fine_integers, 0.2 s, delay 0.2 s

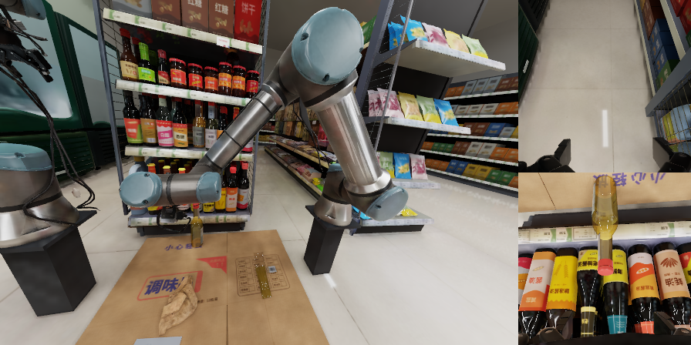R 123 118 337, 87 -8 -49, 9 100 0, 85. L 369 713 717, 48 0 -88, 0 -100 0, 88. Camera -461 -25 641, 92 -23 -31, -21 -97 10
12348,11814,33682,972,20826,-513,8470,36919,71264,71736,30414,2,7792,8758

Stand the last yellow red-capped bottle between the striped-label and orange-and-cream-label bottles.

10504,11316,18428,1017,20217,-566,8756,36920,71264,71740,30414,2,7793,8760
